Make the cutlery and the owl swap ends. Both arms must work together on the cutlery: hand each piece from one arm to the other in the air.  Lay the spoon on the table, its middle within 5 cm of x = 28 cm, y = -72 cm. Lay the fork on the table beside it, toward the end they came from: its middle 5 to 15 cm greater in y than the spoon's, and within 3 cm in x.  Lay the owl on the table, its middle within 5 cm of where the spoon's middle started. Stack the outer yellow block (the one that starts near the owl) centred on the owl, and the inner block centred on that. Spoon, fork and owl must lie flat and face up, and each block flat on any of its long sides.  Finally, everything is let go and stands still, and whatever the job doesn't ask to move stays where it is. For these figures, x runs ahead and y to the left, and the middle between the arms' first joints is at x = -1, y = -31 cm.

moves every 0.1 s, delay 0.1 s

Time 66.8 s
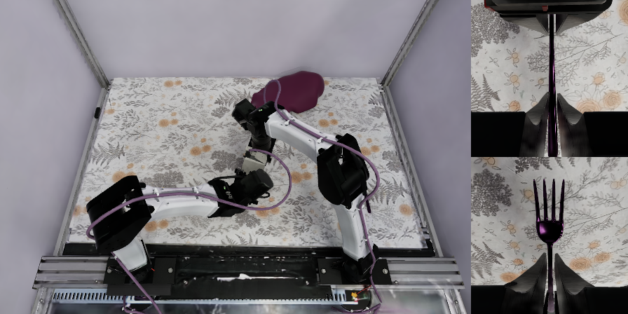C559 R517727374507599515594499465007 L512725357526565572594501465008

L500499500500500500520
hold
hold
hold
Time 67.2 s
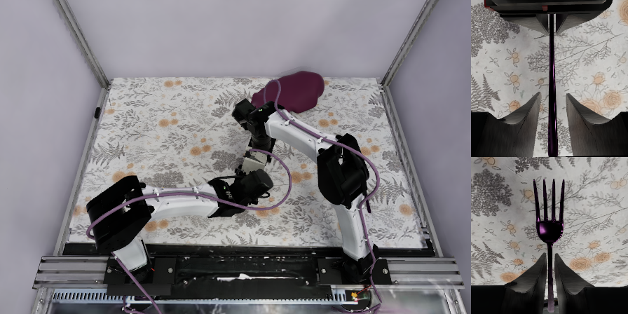C559 R517727374507599515594499465007 L512725357526565572594501465027

hold
L499493498
L499486496
L493475494
L489466493
R508500501 L474462500496499500530
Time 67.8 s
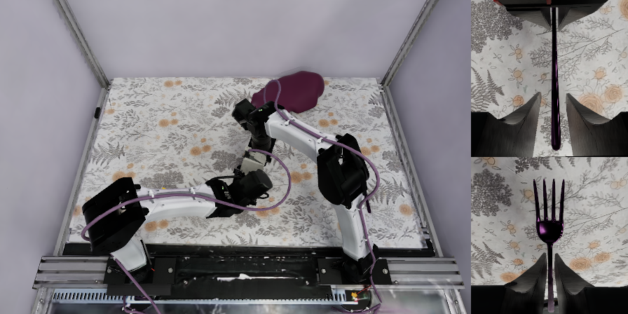C559 R517727374507599515594499465007 L510722355526566571593502464027

R515500501 L461464505491499502530
R528500501500499500494 L448476513485499506540
R538497503500497501494 L438487518480500509531
R551496506501494501494 L443499514479502510525
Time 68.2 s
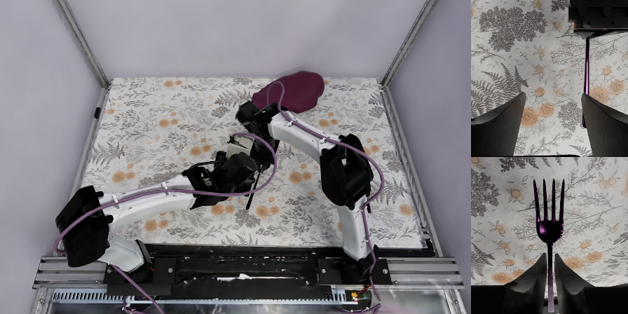C559 R522727372508599513594497465007 L499710359524569568594499467068

R559496507501490502494 L452505508479504509510
R568497507501486502494 L466505501482506506500
R575499507501483502494 L475503500485506504500
R579500507501480503494 L483502501488505502500
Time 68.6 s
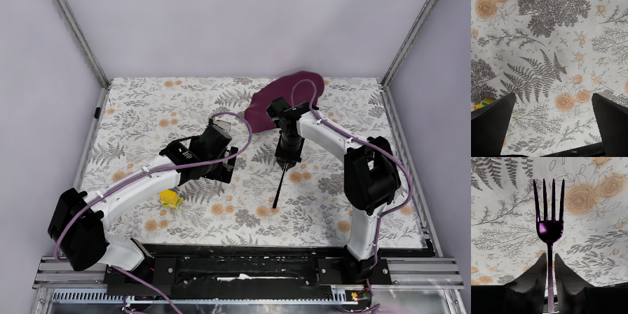C559 R543726373508599513595496469007 L484709364517581556595502468083

R581501507501478503494 L487503502490504502500
R575506507501477503494 L490504502492503501500
R569512507501477502494 L493505502493502501500
R552523506501478502494 L495506502494501501500
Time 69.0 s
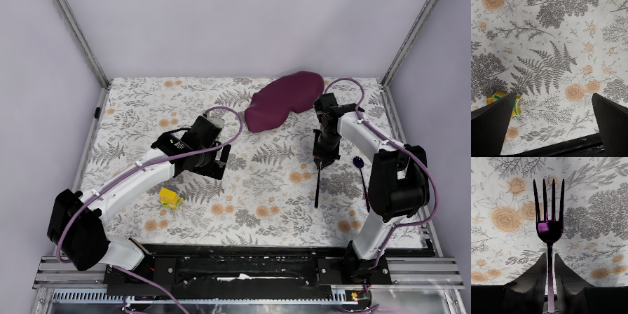C559 R568725374506599514598497478007 L479708364517584551594501466083

R539532506501480503494 L496505504495501501500
R520534507502484503494 L498504504496501500500
R508534508502488503494 L499504504497500500500
R500532509501492503494 L501504503497500499500
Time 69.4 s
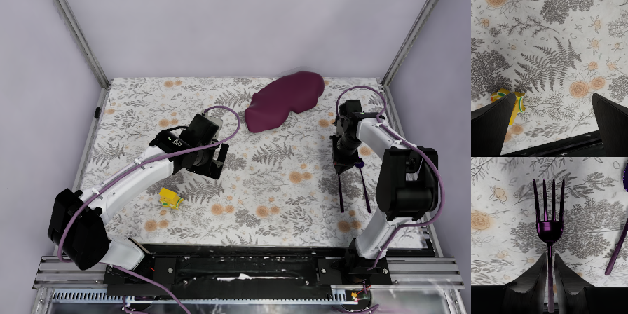C559 R584732373504599515600497494007 L477708364516586548594502465083

R497530507500495503494 L502504504
R497526506500497503494 L501504504
R497522504500498503494 L501504504
R497519504499498503494 L501503503
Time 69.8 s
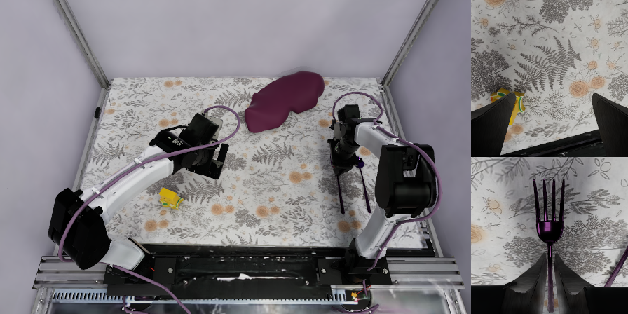C559 R585738374503599516600497498007 L477709364517587547593501464083

R497518503499499503494 L501502502
R497517502498499503494
R497515500498499503494
R497513500498499503494
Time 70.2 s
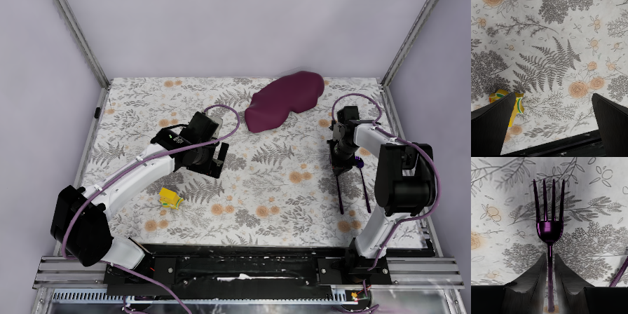C559 R585739375503598517600497498007 L478709365517587546594500465083

R497513499498499503494
R497512499497499503494
R497512499497499503494
R497511499498499503494
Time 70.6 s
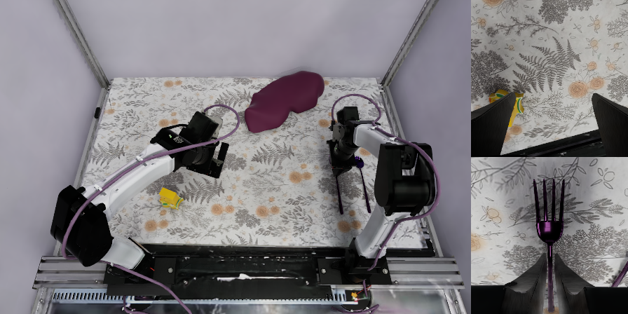C559 R584740375503598518600497498007 L478709365517587546594500465083

R499506500
R500502501
hold
hold
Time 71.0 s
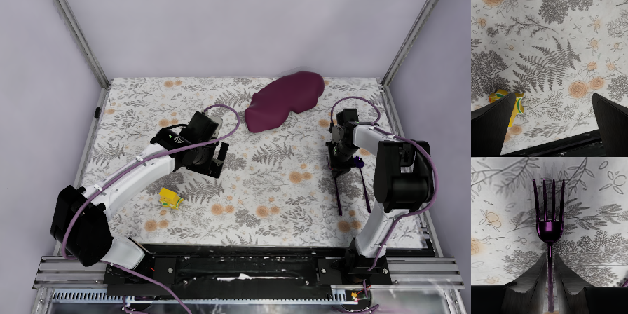C559 R584743375500599516600500499007 L478709365517587546594500465083

hold
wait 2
R500500499499500500522
R500500499499500500522
R500499500499500500519
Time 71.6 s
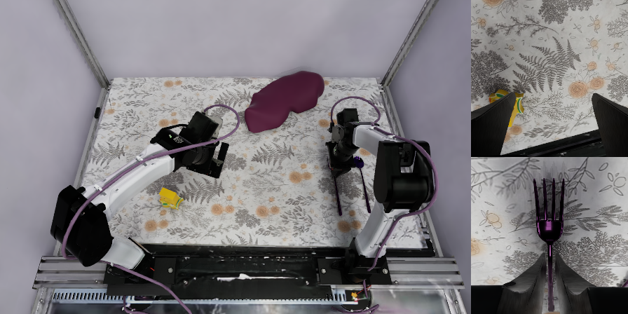C559 R584743375500599516600500499017 L478709365517587546594500465083

hold
hold
hold
hold
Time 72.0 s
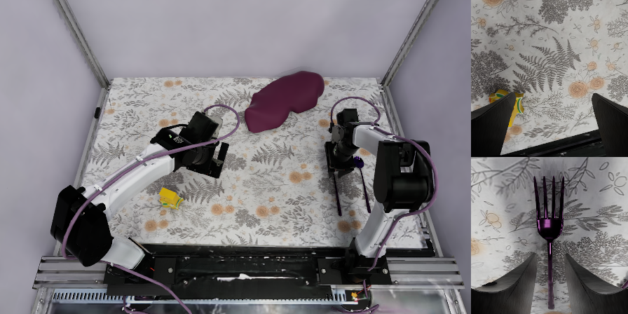C559 R584743375500599516600500499028 L478709365517587546594500465083

R500491501
R500484502
R500471503502500500516
R500460503502500500516
